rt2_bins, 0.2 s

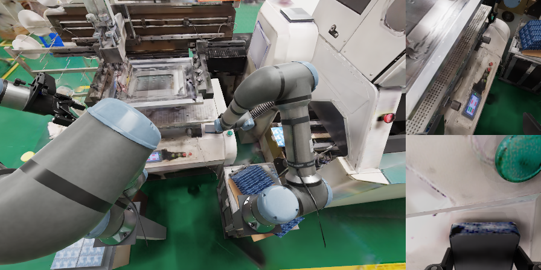R 589 -197 52, 4 42 -91, -100 10 0, 70. L 351 384 504, 27 -52 -81, -89 -46 0, 87. Camera -92 -32 998, 55 -6 -83, -7 -100 2

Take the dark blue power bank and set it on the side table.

0 128 128 128 128 128 128 170 119 116 141 129 129 121 0
